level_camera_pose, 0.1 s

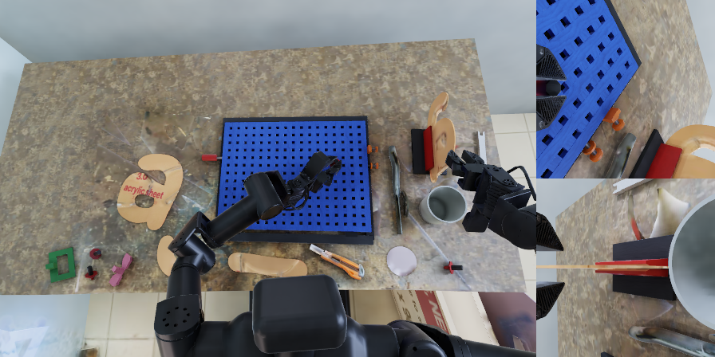R 462 912 325, 6 70 71, -100 0 8, 30. L 132 1058 367, 60 56 56, 69 -1 -73, 15. Camera 1127, -9 95 28, 100 9 0
R616728331506570571400500508030 L533765342560556556569499427015

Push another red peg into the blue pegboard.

R616728331506570571400500508029 L533766342560556556569500427000
